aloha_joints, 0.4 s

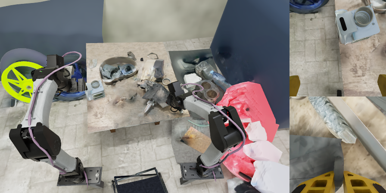R joints 21 96 59 -24 11 52, 378 -202 74, 51 -2 -86, -49 -83 -27, 8. L joints 5 93 94 -64 0 0, 384 344 234, 45 4 -89, 8 -100 0, 91. Camera -130 0 903, 56 -3 -83, -4 -100 1
[0.086, 1.629, 1.643, -1.120, -0.001, 0.003, 0.96, 0.360, 1.675, 1.025, -0.419, 0.198, 0.914, 0.09]

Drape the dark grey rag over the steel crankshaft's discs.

[0.086, 1.629, 1.643, -1.120, -0.001, 0.003, 0.97, 0.363, 1.673, 1.052, -0.412, 0.190, 0.894, 0.00]
